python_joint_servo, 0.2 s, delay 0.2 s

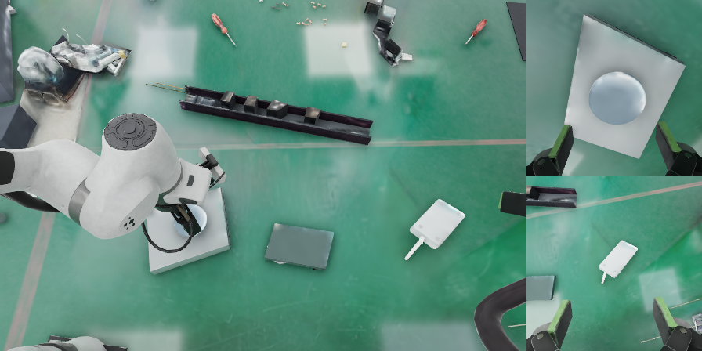R joints -4 -63 -6 -161 -4 126 -5, 347 -397 393, 46 -2 -89, -1 -100 2, 90. L joints -20 -9 -6 -159 0 149 21, 346 181 113, 0 1 -100, -69 -72 -1, 91. Camera 120 -39 851, 43 6 -90, 15 -99 0
right.servo_j([-0.061, -1.096, -0.108, -2.807, -0.065, 2.196, -0.079])
right.gripper.move(0.090)
left.servo_j([-0.341, -0.160, -0.096, -2.772, -0.008, 2.607, 0.372])
left.gripper.move(0.091)

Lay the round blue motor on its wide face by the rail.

left.servo_j([-0.346, -0.123, -0.098, -2.757, -0.015, 2.635, 0.386])
